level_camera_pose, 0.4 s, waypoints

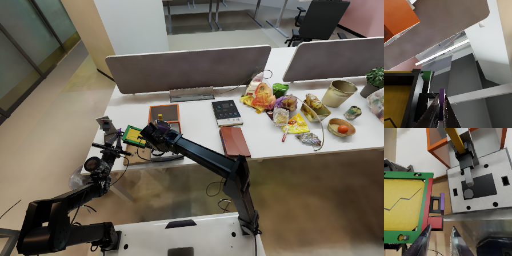R -198 610 422, -39 74 55, 87 49 -5, 22. L -382 593 459, 12 -14 98, -87 -49 4, 6. Camera 831, -3 77 64, 100 3 0
R451652356461574555587549495022 L404648365512486598413451504006

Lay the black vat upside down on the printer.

R451653357463573557587548494022 L406647364516484597413451506000
